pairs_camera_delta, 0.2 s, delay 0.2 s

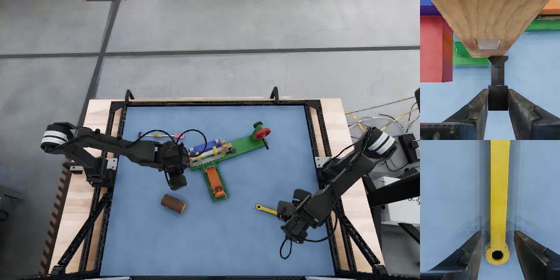R 324 303 970, 1 42 91, 32 -86 39, 27. L -117 113 1013, 38 24 89, 33 87 -38, 16. Camera 1031, -1 -42 -91

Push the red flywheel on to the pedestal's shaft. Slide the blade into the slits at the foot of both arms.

R: position x=+1 y=+2 z=+5 rotation rx=+0.0 ry=+0.1 rz=+0.2 grip=-1 | L: position x=+0 y=+0 z=+0 rotation rx=-0.1 ry=-0.1 rz=-0.1 grip=-16
